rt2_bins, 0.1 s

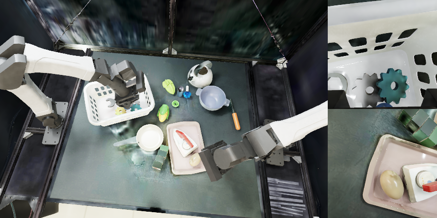R -107 -204 90, -8 43 -90, 87 47 14, 50. L 107 176 40, -4 -41 -91, -97 -20 14, 28. Camera -259 -10 832, 41 2 -91, 9 -100 2

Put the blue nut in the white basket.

0 128 128 128 128 128 128 81 128 128 127 128 128 128 255
